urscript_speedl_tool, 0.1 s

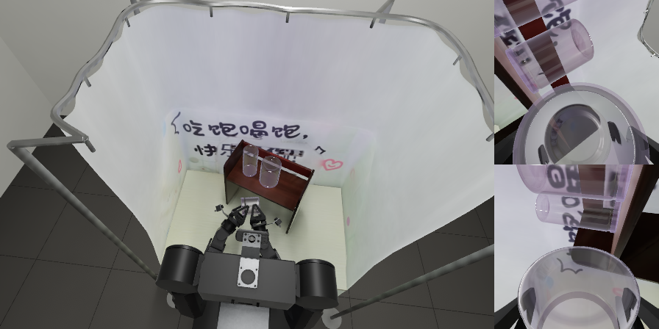R 59 1158 567, -23 -28 93, 0 96 28, 72. L 21 1159 571, 66 -40 63, 2 -83 -55, 85. Camera 1461, 2 82 57, 100 -2 0

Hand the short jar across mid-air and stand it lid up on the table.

speedl(in_tool([0.000, 0.000, 0.000, 0.00, 0.00, 0.00]), a=5) # right
rq_move(86) # right
speedl(in_tool([-0.002, -0.005, 0.004, 0.04, 0.04, -0.01]), a=5) # left
rq_move(86) # left
